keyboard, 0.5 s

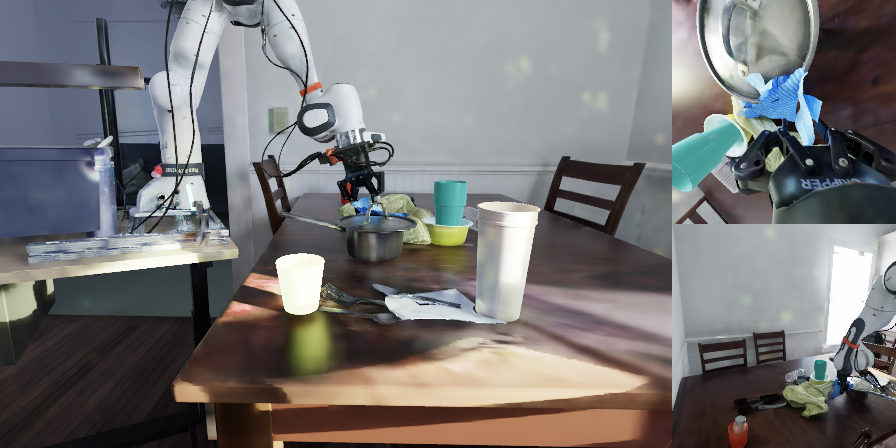R 86 208 1058, 22 96 -14, -84 26 47, 54. Camera 296, 0 23 97, 100 0 0

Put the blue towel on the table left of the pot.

> r1 x1
